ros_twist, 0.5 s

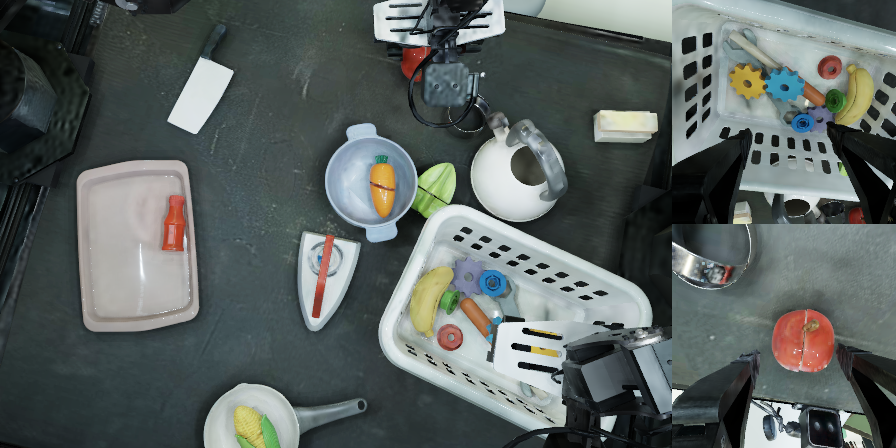R -197 59 47, -2 3 -100, 26 -97 -3, 60. L 150 238 146, 0 0 -100, 6 -100 0, 59. Camera 171 14 753, -16 -3 -99, -23 97 1

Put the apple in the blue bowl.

right_twist: {linear: {x: -0.001, y: 0.000, z: -0.003}, angular: {x: 0.00, y: 0.01, z: 0.00}}
right_gripper: {position: 0.060}
left_twist: {linear: {x: 0.000, y: 0.000, z: 0.000}, angular: {x: 0.00, y: 0.00, z: 0.00}}
left_gripper: {position: 0.060}
